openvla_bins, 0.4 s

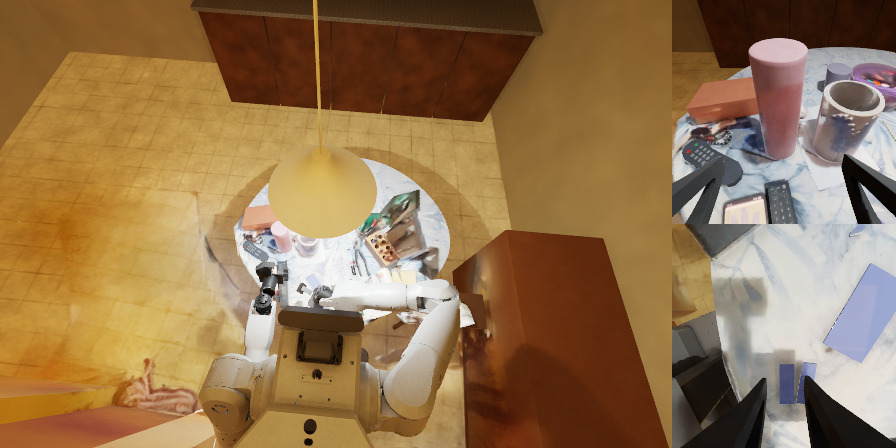R -95 351 1393, -27 32 91, 44 -79 41, 28. L -263 165 1321, 8 -70 71, 100 9 -3, 89. Camera 1480, 2 -43 -90

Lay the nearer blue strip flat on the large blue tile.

131 136 135 130 125 122 81 128 128 128 128 128 128 253
